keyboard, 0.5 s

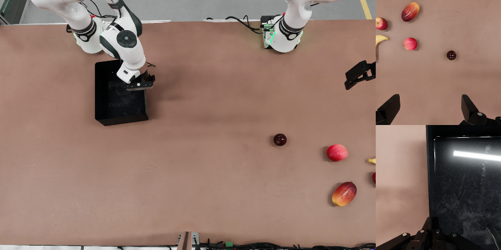R -235 985 545, -4 100 0, -99 -4 -13, 4. L 470 552 303, 6 100 0, -100 6 -1, 89. Camera 1064, -2 94 33, 100 2 0

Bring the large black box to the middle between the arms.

R> r6 x4
